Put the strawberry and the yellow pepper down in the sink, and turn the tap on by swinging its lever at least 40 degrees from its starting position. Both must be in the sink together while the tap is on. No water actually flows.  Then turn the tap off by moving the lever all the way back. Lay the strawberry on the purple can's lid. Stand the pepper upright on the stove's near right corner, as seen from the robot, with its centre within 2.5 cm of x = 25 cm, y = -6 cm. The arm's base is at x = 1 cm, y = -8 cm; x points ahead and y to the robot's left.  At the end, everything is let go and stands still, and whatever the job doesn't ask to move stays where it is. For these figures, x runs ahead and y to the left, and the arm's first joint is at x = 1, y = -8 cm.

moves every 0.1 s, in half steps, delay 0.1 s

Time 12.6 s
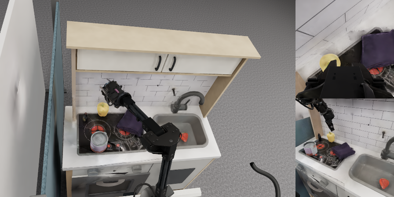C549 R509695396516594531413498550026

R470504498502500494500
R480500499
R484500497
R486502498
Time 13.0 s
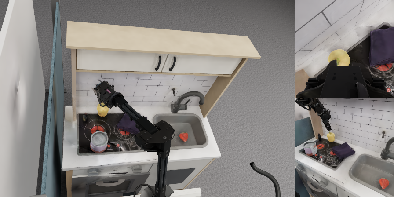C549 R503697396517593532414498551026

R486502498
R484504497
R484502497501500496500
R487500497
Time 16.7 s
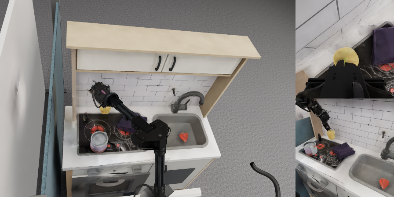C549 R501699396520593532414501551002

hold
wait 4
R514492496500496500498
R527488494499494502498
R549484490499492502498
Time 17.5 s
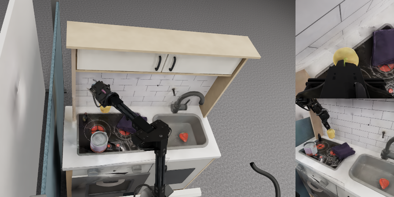C549 R501696396519592533413501549002

R570492489500490500498
R568492492502490501499
R566496491500490503499
R570504487500488503499
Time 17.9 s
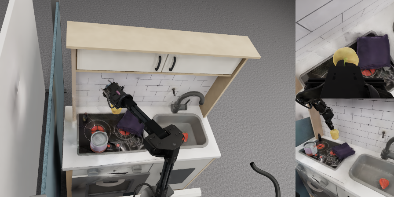C549 R514693393518593533409502541002

R576504486500490500499
R576504486500490500499
R573504486500490503499
R576508486500490503499
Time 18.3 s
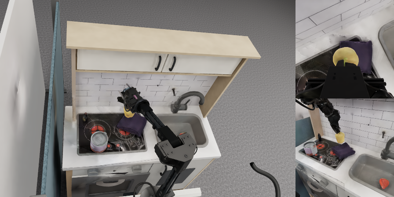C549 R528693391514593534405503531002

R576506486500490503499
R576504486502490501499
R576506486502492501499
R576506486502492501499
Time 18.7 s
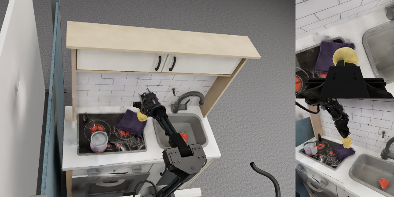C549 R541693388510593535403502522002

R576504486502490501499
R576504486502492501499
R577508485502492501499
R576512486502492501499
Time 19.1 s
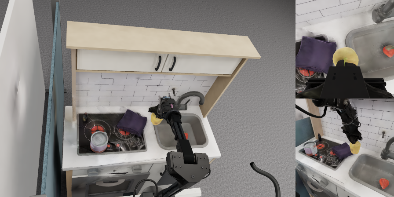C549 R556693386506593536401502512002

R571512488502494501499
R557534489502492501499
R549558490499490502499
R536554489497492500499
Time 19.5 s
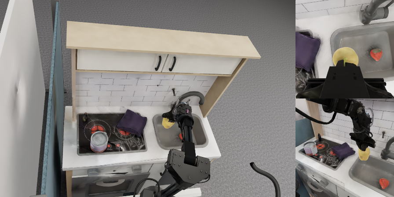C549 R571696384501592539400502500002

R523564491496496502499
R512570495499496502499
R509572492497498500499
R508546491
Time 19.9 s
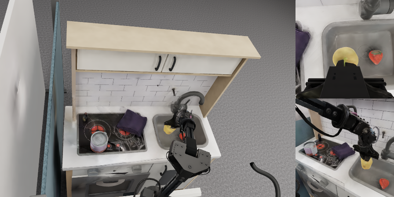C549 R575707384499592539400502494002

R504538493
R502538494
R502540491
R504536493497500500499
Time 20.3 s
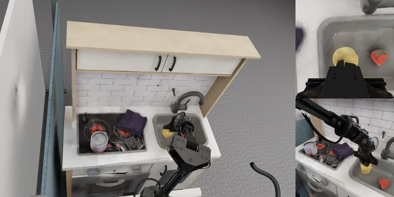C549 R575713384499592539400501493002

R504528495
R504526493
R502524494
R501524493
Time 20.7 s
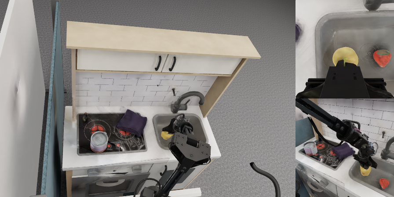C549 R575716384498592539400501492002

R504526493
R504524493
R502516494497504500517
R502510494497504500517
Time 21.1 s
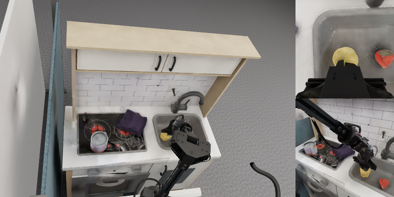C549 R575719384498592539400501492004

R504508493500502500511
R504508493
R504510493
R504510493
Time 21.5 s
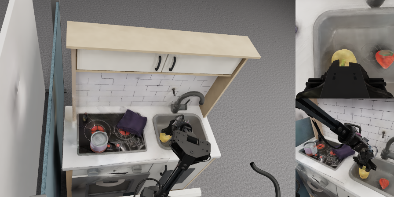C549 R575720384498592539400501492017

R501506496
R501504498
R501504498
hold
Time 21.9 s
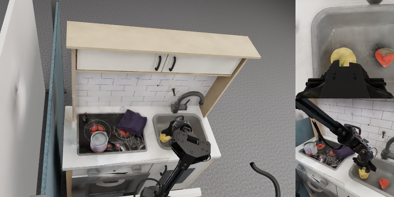C549 R576721383498592539400501493017

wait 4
R500486500
R502472501
R506458508504502501500
R511446518510502501500
